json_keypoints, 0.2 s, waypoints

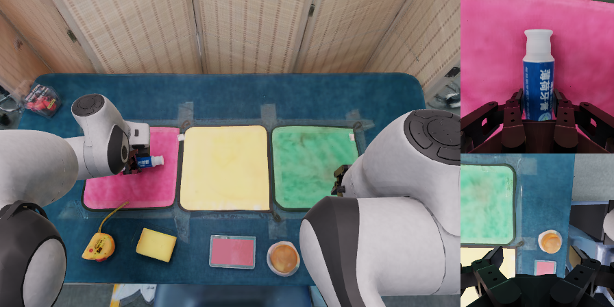R 330 -251 289, -2 -3 -100, -100 -2 2, 85. L 555 267 20, -1 0 -100, -99 -11 1, 35. Camera 210 -47 859, 41 2 -91, 0 -100 -2
{"right": {"points": [332.5, -246.9, 408.9, 382.7, -249.5, 287.9, 277.8, -251.5, 289.9]}, "left": {"points": [556.1, 267.7, 139.9, 528.1, 264.4, 20.1, 582.7, 270.6, 19.7]}}

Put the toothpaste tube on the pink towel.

{"left": {"points": [556.3, 267.4, 139.9, 516.8, 263.0, 20.2, 594.1, 271.8, 19.7]}}
